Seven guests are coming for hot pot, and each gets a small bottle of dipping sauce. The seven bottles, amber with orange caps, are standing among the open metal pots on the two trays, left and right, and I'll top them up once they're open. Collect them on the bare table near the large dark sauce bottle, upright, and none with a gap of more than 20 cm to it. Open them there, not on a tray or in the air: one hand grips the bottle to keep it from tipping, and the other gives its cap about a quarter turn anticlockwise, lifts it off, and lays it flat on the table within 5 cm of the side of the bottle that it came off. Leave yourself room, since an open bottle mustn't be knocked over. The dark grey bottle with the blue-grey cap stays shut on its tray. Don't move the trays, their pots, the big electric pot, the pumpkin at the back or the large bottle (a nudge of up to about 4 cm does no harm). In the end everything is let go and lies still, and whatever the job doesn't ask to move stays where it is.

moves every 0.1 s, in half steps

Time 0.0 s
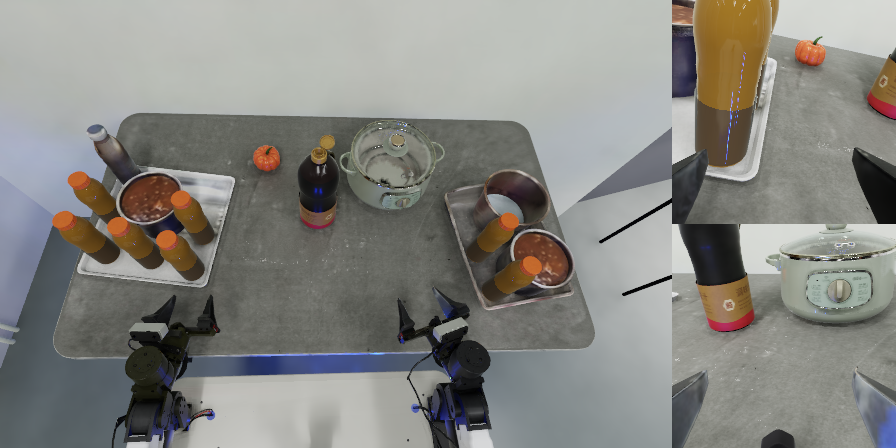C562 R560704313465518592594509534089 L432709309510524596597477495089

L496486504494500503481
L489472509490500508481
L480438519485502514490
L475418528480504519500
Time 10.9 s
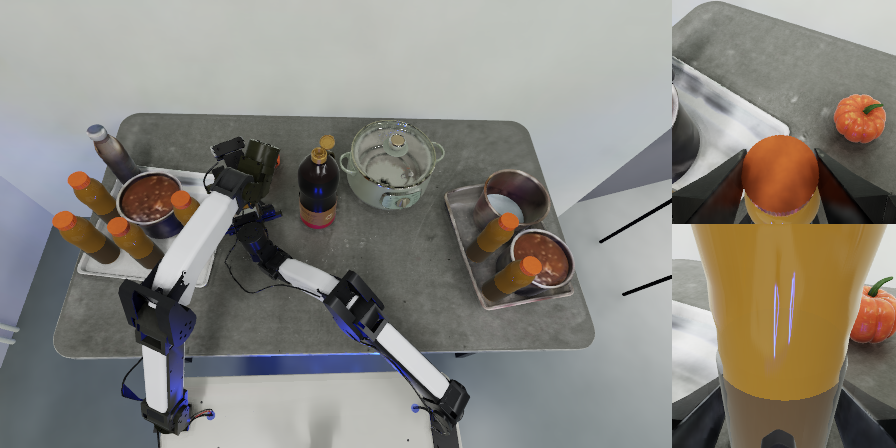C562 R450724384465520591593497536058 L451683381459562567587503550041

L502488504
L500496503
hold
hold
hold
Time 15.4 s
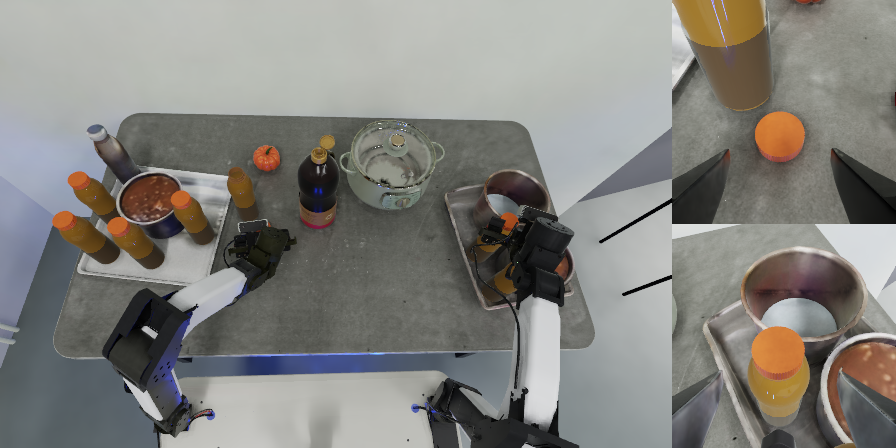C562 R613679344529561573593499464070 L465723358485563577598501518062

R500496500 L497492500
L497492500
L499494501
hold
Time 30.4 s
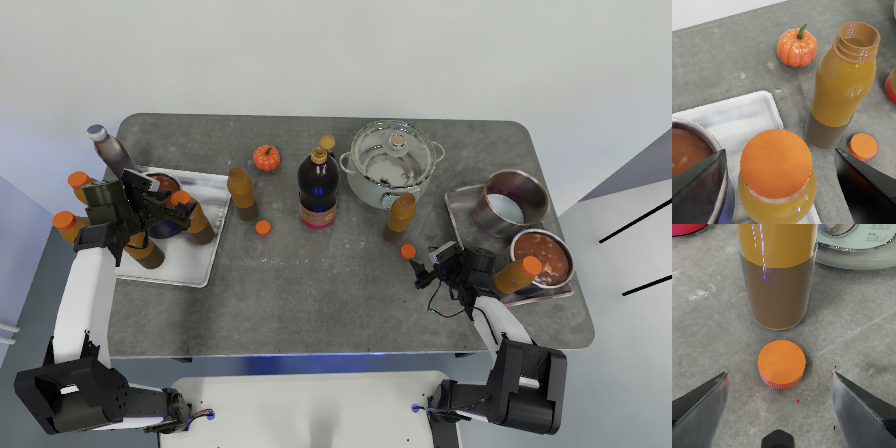C562 R569722344457561567584499555061 L424685360533561572591499459066

L501512517
L499508510
L499506504
L497504503
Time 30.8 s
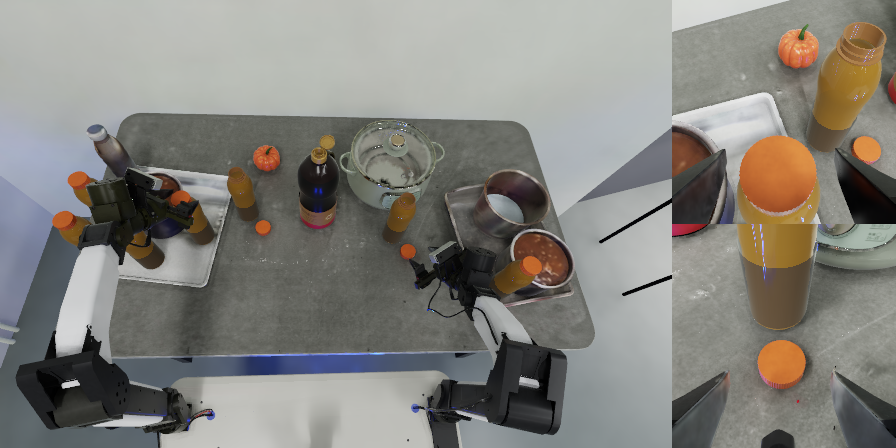C562 R569722344457561567584499555061 L424686361533561572591499460066

L497504503
L497502503
L497502503
hold
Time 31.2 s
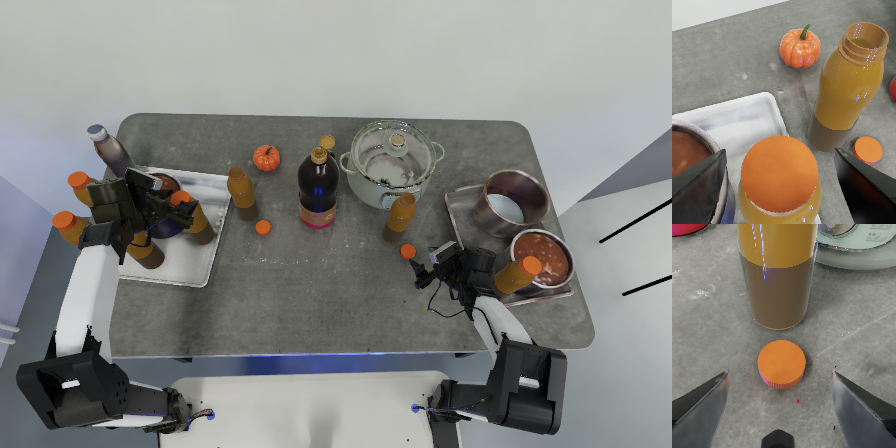C562 R569722344457561567584499555061 L424687361532561572592499460066

hold
hold
hold
L500500500499500501460
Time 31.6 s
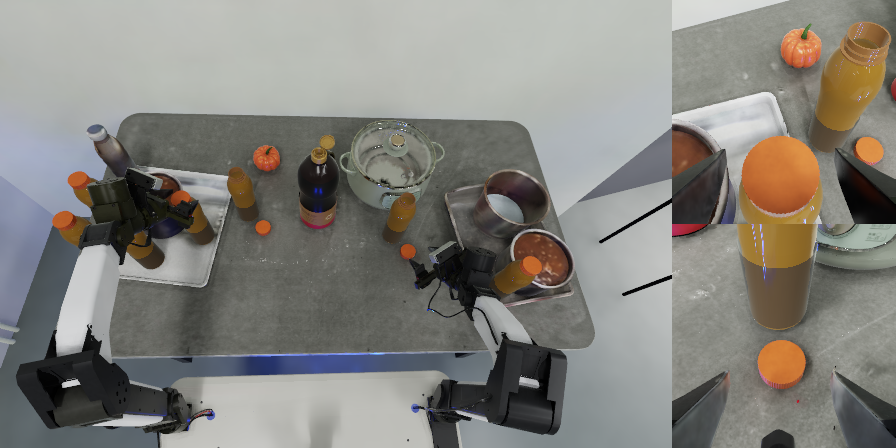C562 R569722344457561567584499555061 L424687362532561572592499461059

L500500500499500501460
L499500499500500500460
L499498499500500500460
L500498500500500500460
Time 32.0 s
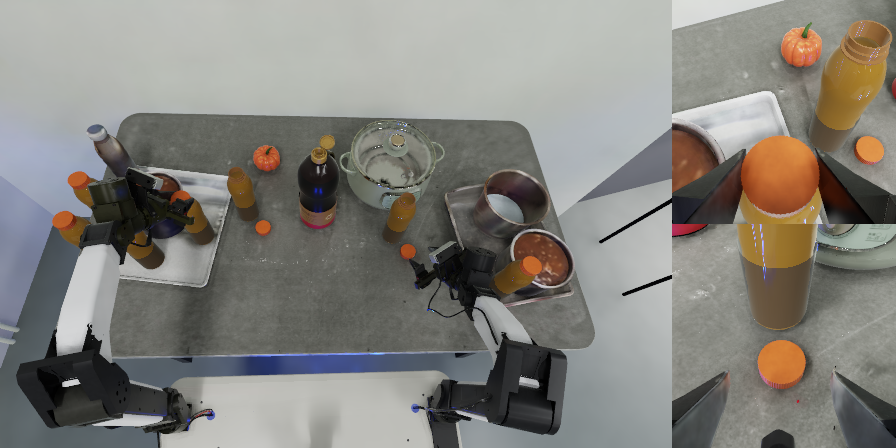C562 R569722344457561567584499555061 L424687362531562572592499461041

L500498500500500500461
L499482499
L499466499
R486498498503502500527 L508448500503504500490
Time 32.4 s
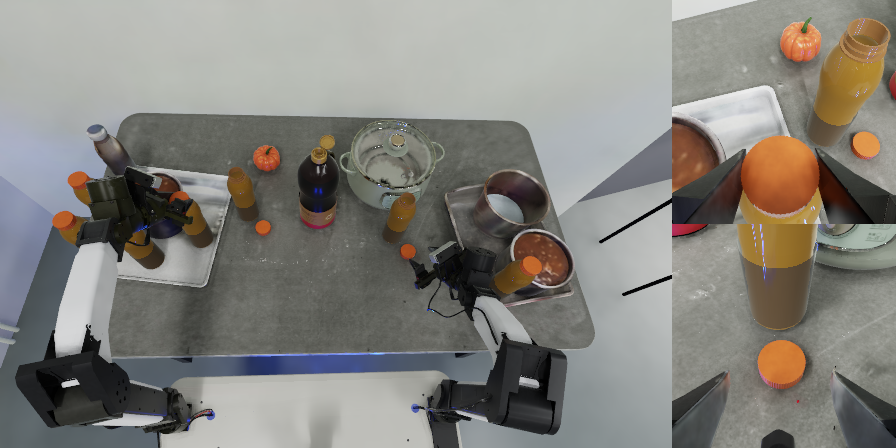C562 R569722344457561567584499555067 L424685361531564570592497462041

R473498497504504501527 L517432505507508501490
R450498496507506504514 L544446502507520501490
R437496495510510507500 L565468499506528500490
R416492494515514508500 L590494495503540497490
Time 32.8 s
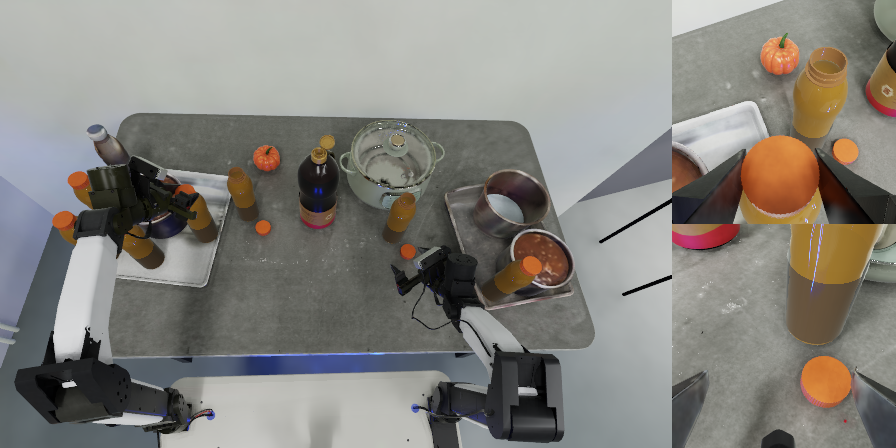C562 R557723342456556570584499554087 L432679360538564567588498452041

R405490495519518509500 L607500494506546497490
R401488494522518512500 L619494494508550497490
R402484495521520513500 L621486494508552497490
R402482495521522513500 L621480491508552497490
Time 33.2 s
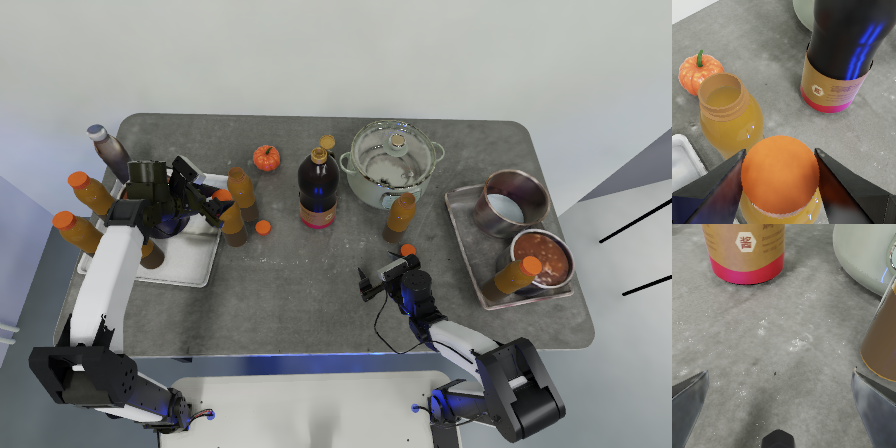C562 R538722339458548577587498549087 L450681359554564554573497431041

R403482494523522513500 L620482487507552495490
R407482486523522513500 L619484478505552494490
R407478481523522513500 L617486471505550494490
R412476475523520513500 L617480466505550494490
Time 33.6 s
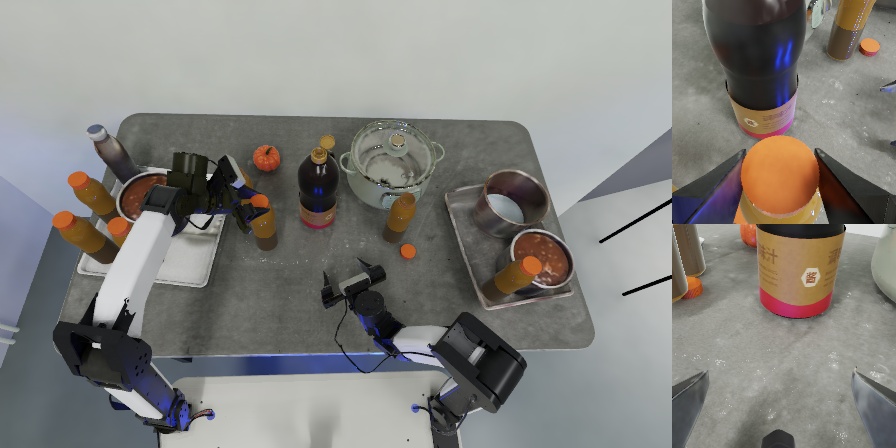C562 R514720335462533586591497541087 L474681355569564533545497411041

R418480469522520512500 L617474466505550494490
R434484481518518510500 L605478468504546493490
R446490494515516508500 L592488470503542494490
R464498522509512505500 L565510475503530494490
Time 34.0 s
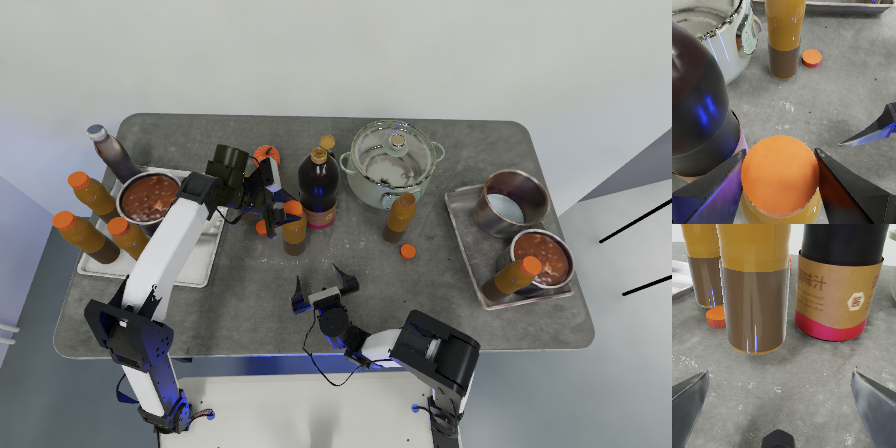C562 R500718332467522592594498534087 L492680350576564515521498402041

R472506540506508503500 L546526482503522494490
R479512565503506500500 L526530492501514493490
R477518576 L517528499504508493490
R481518569 L513516498505506491490
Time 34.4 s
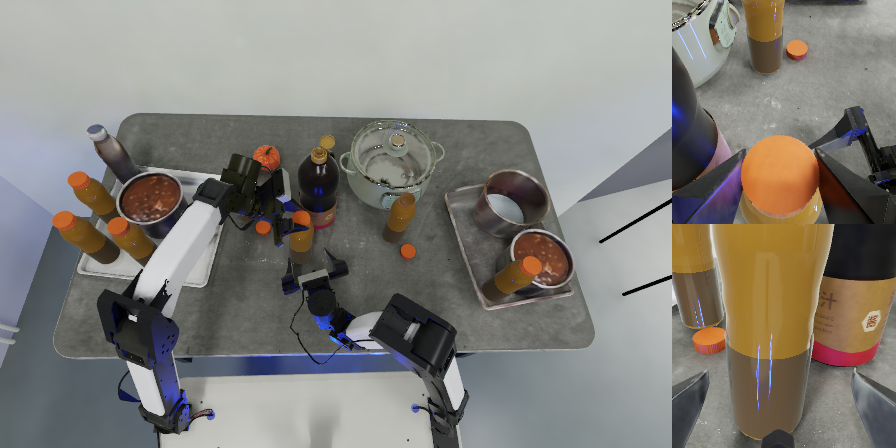C562 R494719345470520593595499531087 L495688349577563510515497401041

R484520553 L511506499505506491490
R489518539 L507506498
R493516529 L504506498
R497512519 L501506499
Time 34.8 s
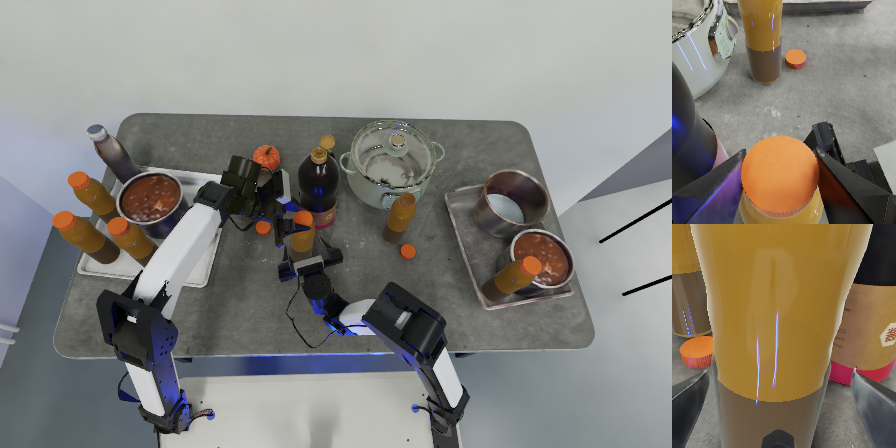C562 R492721353469520593595499531087 L496688349579561510514498401041

R499510513 L501506499
R502510507 L501506499
R504510501 L501506499
R506508500 L501506499
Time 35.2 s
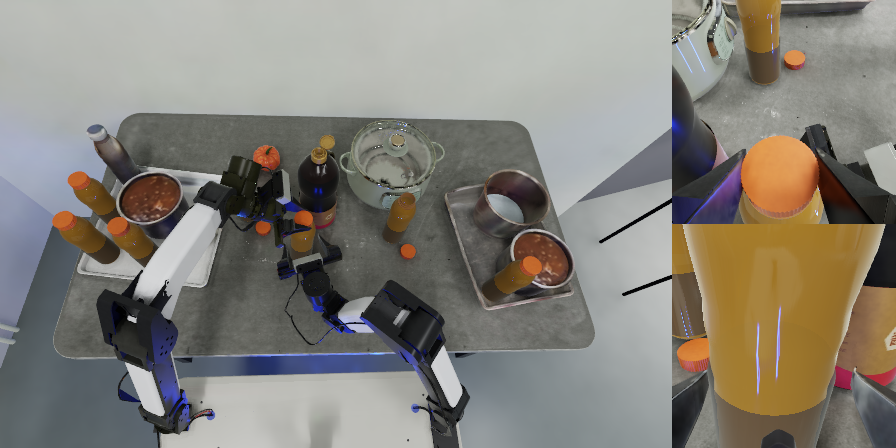C562 R491722354469520593595498532087 L496688349579560510513499401041

R506508500 L499506499
R506508500 L499506499
R506508500 L499506499
R504506501 L499504499
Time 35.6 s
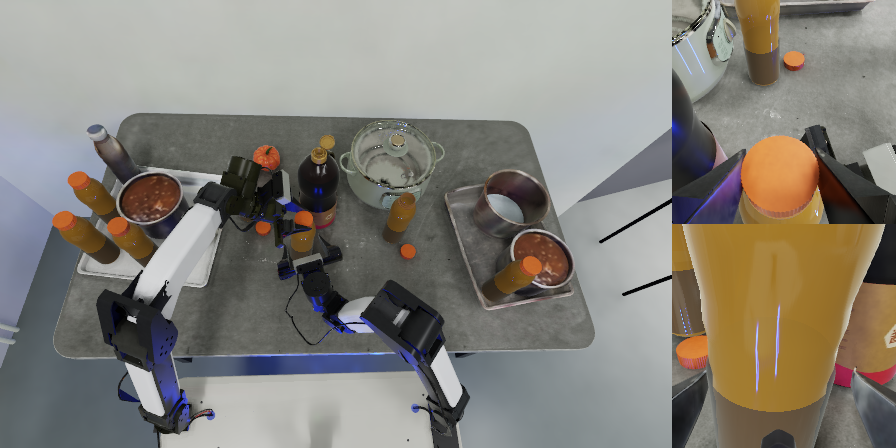C562 R491722354469520593595498532087 L496688349579560509513499401041

R503504500 L499504499
L499504499
L500504500
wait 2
R496498499501500501460 L497502500
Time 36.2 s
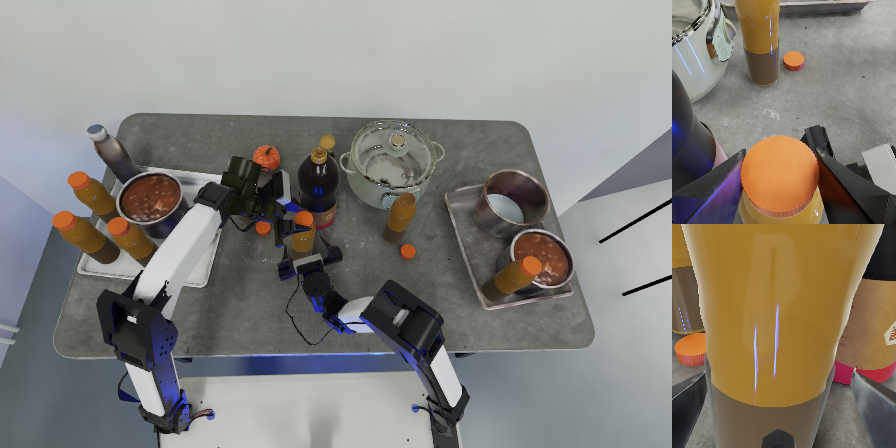C562 R492723354470521593595498532081 L497688349579560509512499401041

R494498497501500501460 L496500499
R490498496501500501460 L496500499
R497498500500504500460 L494500500
R497496500500502500460 L494498500
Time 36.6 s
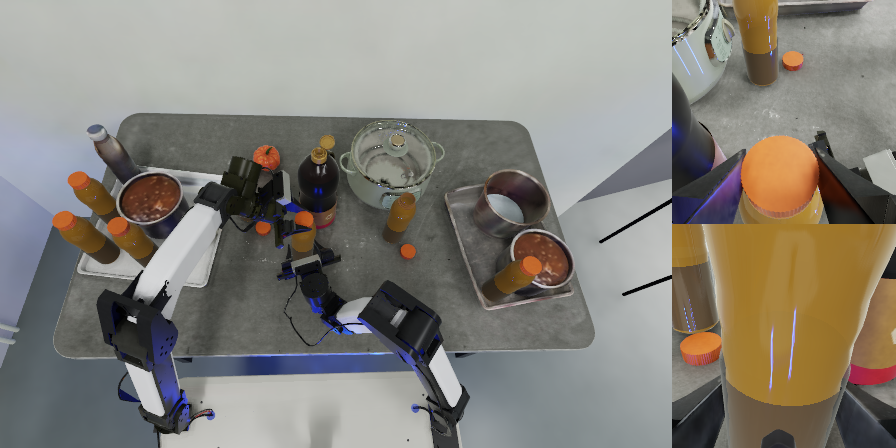C562 R490723353469521593595498532059 L497688349579560509512499401041

R497498500500502500460 L494500500
R496500499 L494500503499482501490
R497502500 L496498504499468501490
L498498509499444501490
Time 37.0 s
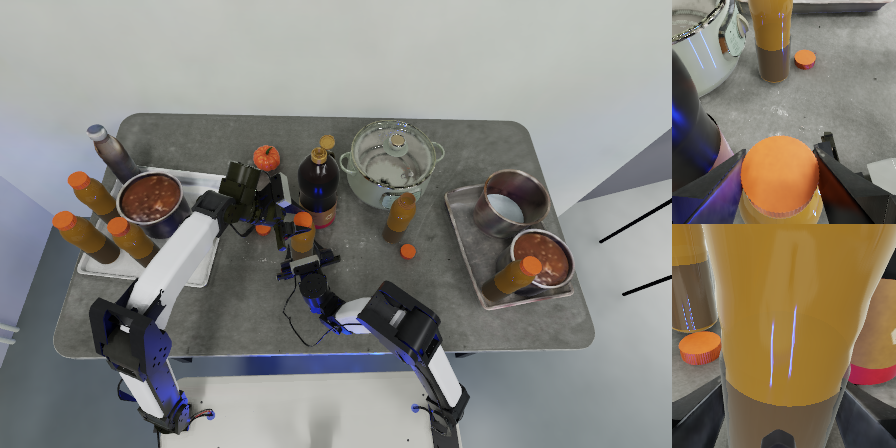C562 R490723353470521593595497531059 L496688348577561520525500403041

L498498511499428499490
L496498513497420497490
L496496513496418496490
L494496513497416494490
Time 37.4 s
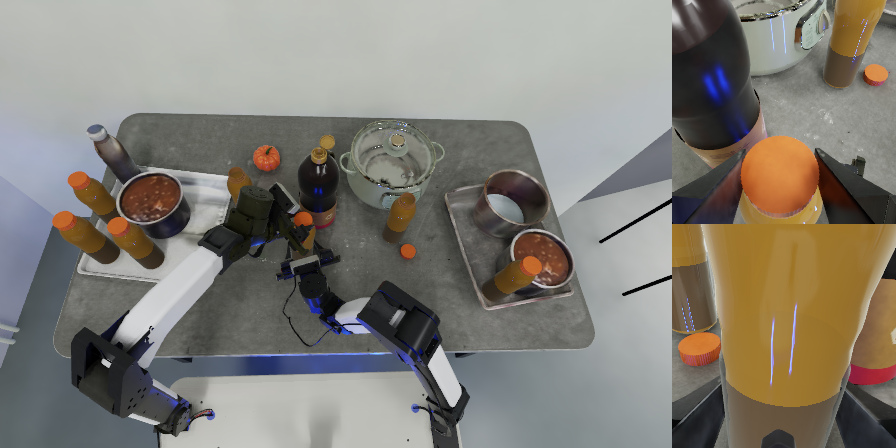C562 R490723353471520593595497530059 L495688350557562554567503426041

L492498509498418493490
L492498506498418493490
L492498503497418492490
L490498502498420493490
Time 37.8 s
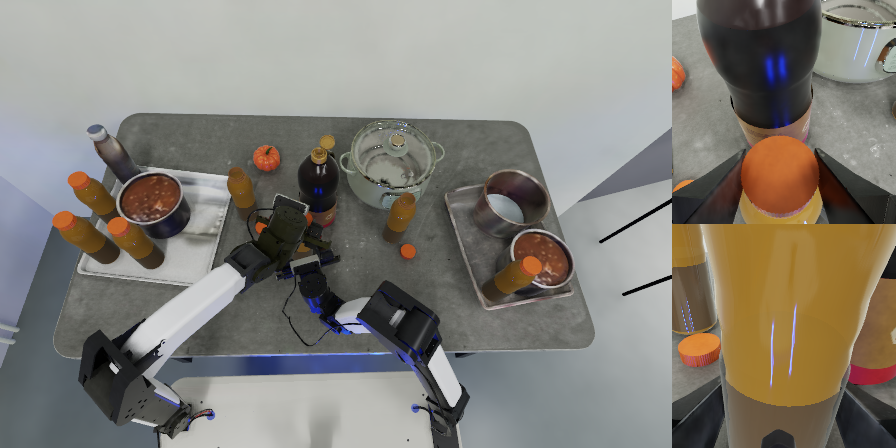C562 R490723353471520593595498530059 L494688351521562576595504470041

L490498502498420493490
L492492500500432492490
L493488499500444492490
L496468499500468492490
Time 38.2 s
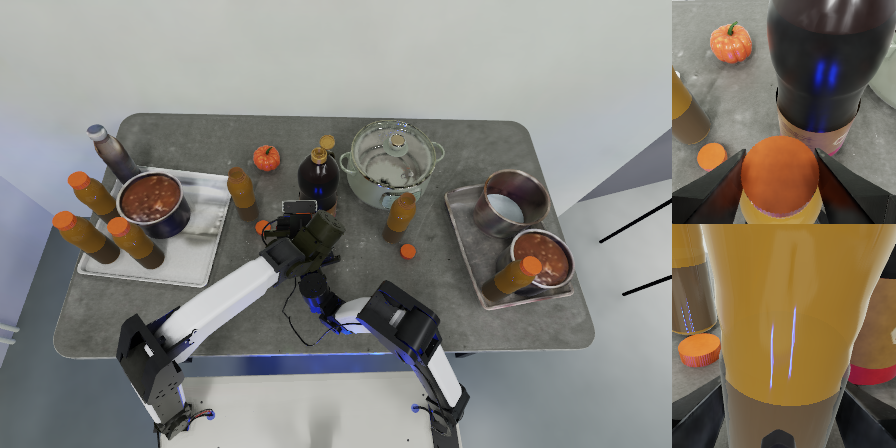C562 R490723353471520593595498530059 L493687351490562578599504509041

L497450497501486493490
L500456500504496493490
L501478501503498494490
L509488502501502493490
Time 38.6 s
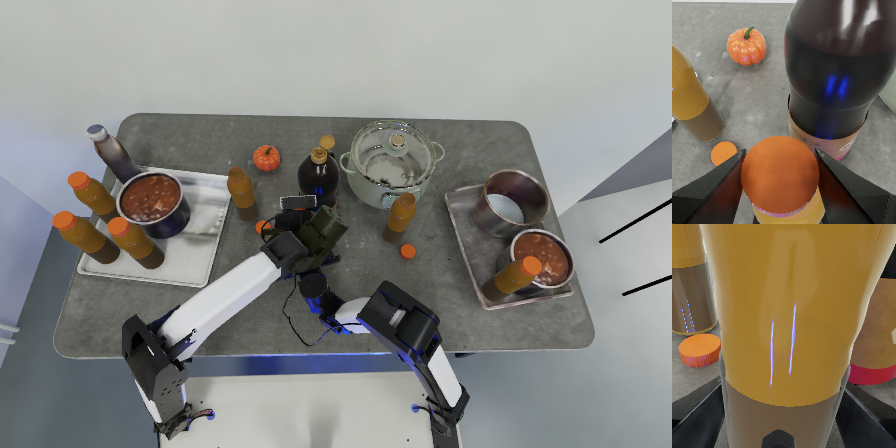C562 R490723353471520593595498530059 L492683350486562577599505514041

L510486504504502493490
L510488504504502490490
L510488504504502490490
L510490501502502491490
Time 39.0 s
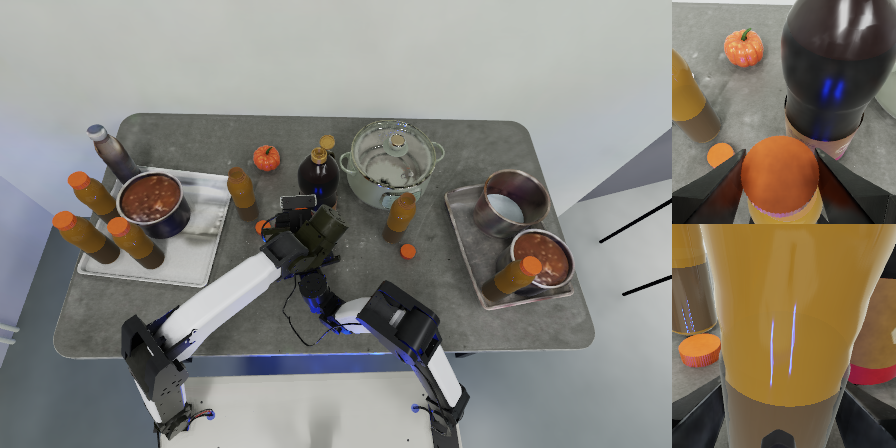C562 R490723353471520593595498530059 L492682351487562577599504513041

L507492501
L504494501
L503496500
hold
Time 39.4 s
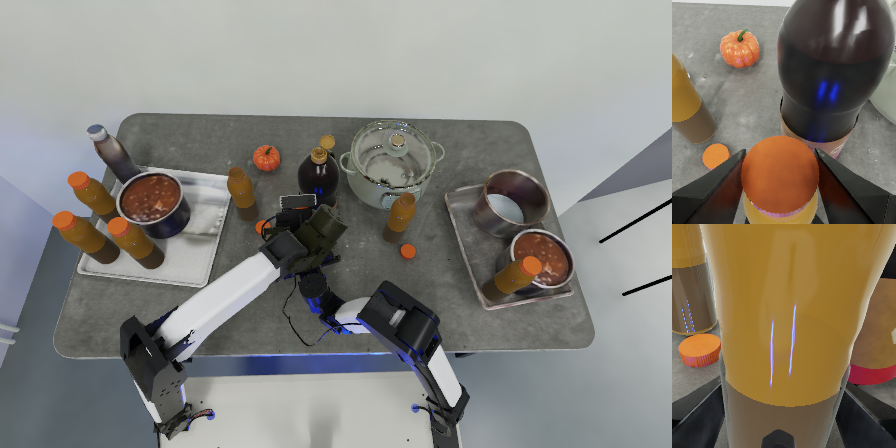C562 R490723353471520593595498530059 L493681351489562578599501513041

hold
hold
hold
R501500499500500500531
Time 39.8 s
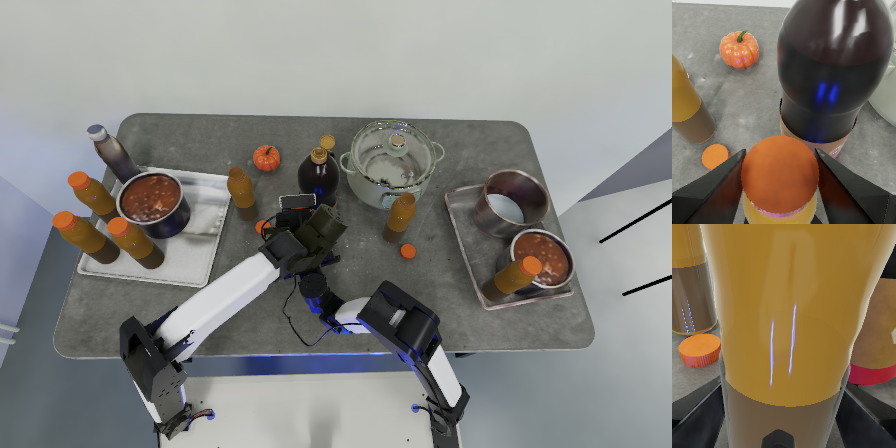C562 R490723353471520593595498530061 L493681351489562578599501513041

R501500499500500500531
R499500499500498500525
R497496500501500501506
R505494483
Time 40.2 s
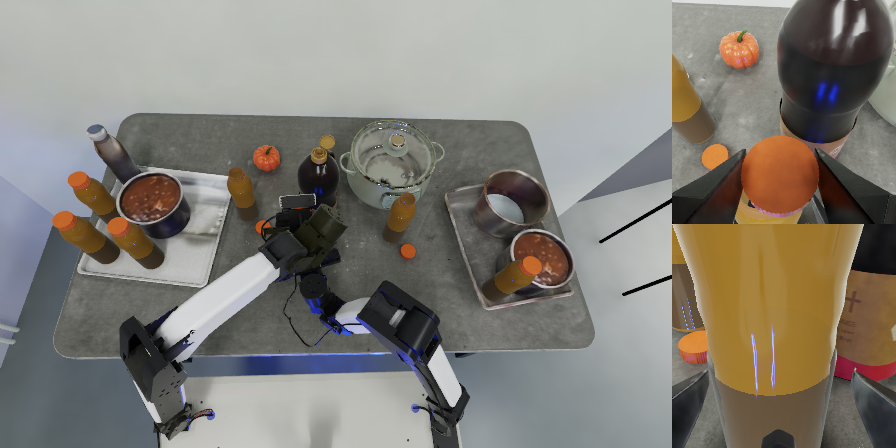C562 R491724353470521593595498531088 L493681351489562578599501513041

R511488464
R520478430 L502496483500504500490
R529470408 L505490467500508500490
R542482406502508504500 L510492441500514500490
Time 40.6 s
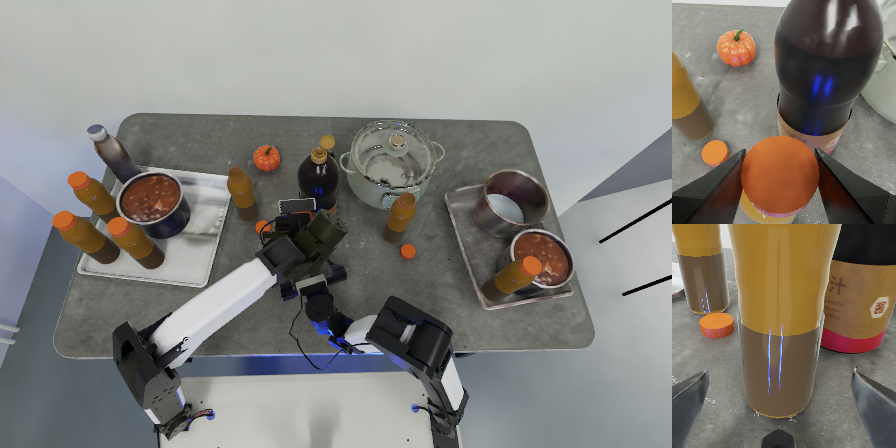C562 R495722338470521593595497532088 L494680346492561579600500509041

R554496414502514504500 L512498424500518503490
R583512429502526504481 L512528430500518503490
R603518442502534504481 L508552446500518503490
R620498468494534503490 L504590460499516501490
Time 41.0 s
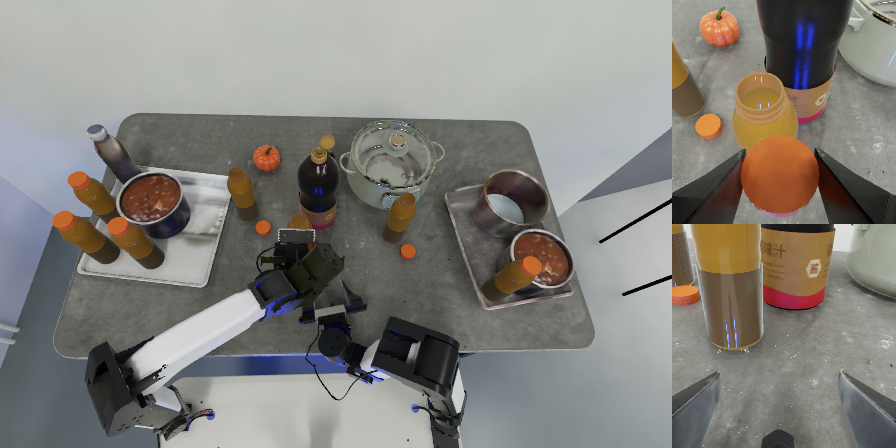C562 R511724325484522596598496517070 L495687333500562578600501498041

R622476486489530503500 L507612466501516499490
R616460500485524502500 L508622470501516499490
R609462501481518497500 L508618473503516497490
R599458503480512495500 L504608498504516496490
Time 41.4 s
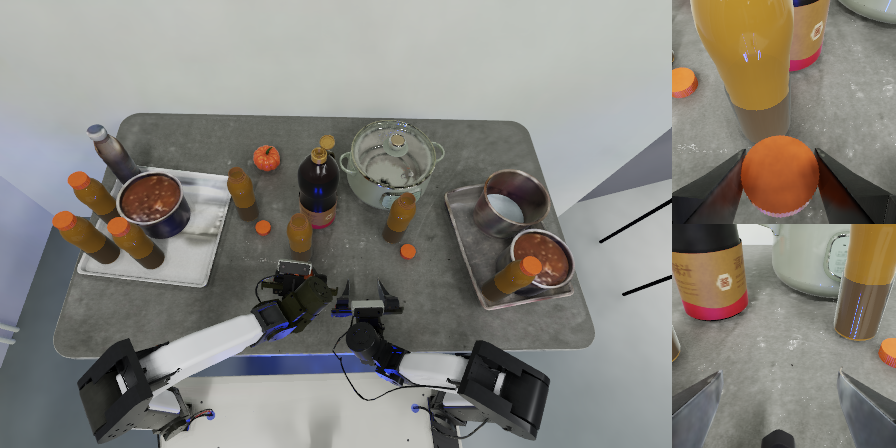C562 R533715325498530595600501502070 L494711327508563577599501489041

R595460502477510496500 L500604524504514498490
R600454499477510496500 L499590537504512498490
R606448499477512496500 L499580534503510500490
R613446491479514497500 L503558521501506499490
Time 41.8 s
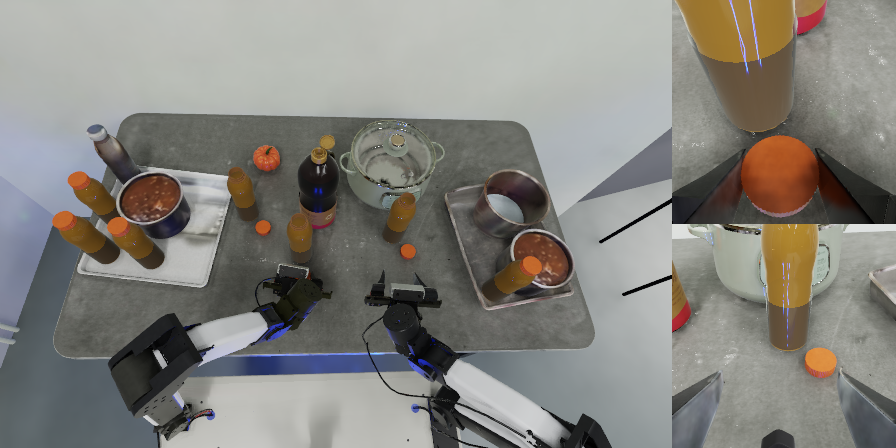C562 R554703326507541591600501492070 L493729332513562577599501483041

R618446485479516497500 L502544510
R621450479481518497500 L503530503
R620452474484518499500 L499526501
R619454473486518501500 L497514500
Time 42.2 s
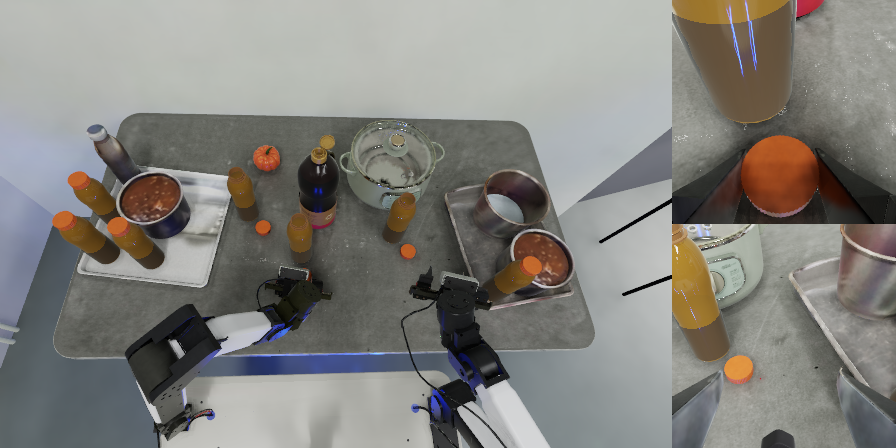C562 R579693322521550584597500476070 L494734333514562577598500483041

R616454475489518501500 L497508500
R615454480489516501500 L496506499500502503522
R615454483489516503500 L496506499500502503522
R604458489489512503500 L496506499500500503518
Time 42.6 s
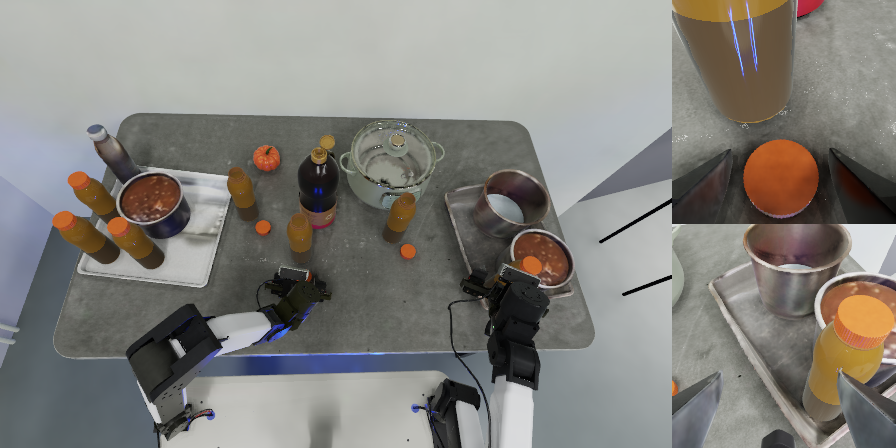C562 R605684318534557575591499459070 L494734333514561578598500482060

R594462491490510502500 L499506499
R568468494493506502500 L495492488
R548476495496502502500 L493474478
R520484499 L491450462
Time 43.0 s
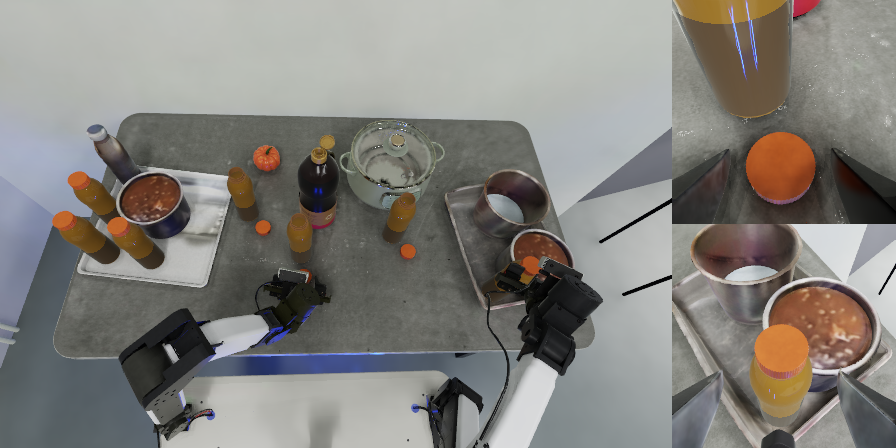C562 R618680316537562570589499454070 L494731330515561578598500481061

R503490500 L488438451
R496492502 L488448454
R497492500 L485464465
R497492500 L488486481
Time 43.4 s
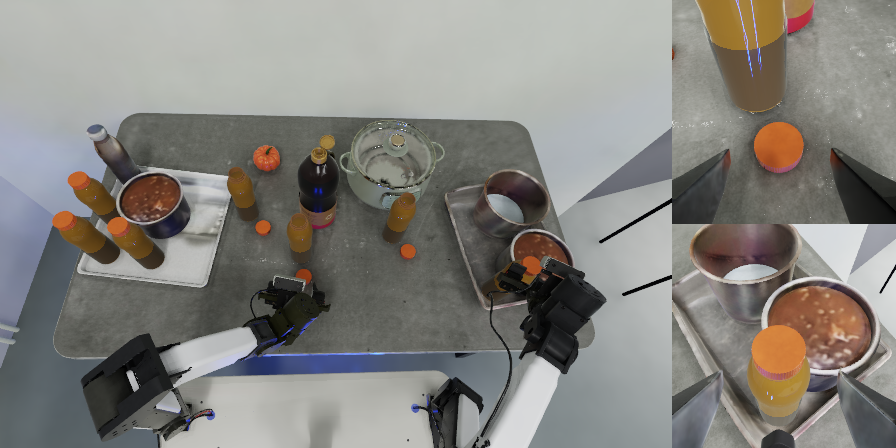C562 R619680316536562570589499455070 L492722323515561578598500481061

R497492500 L493496493
R499492501 L494500497
R499494501 L496500499
hold
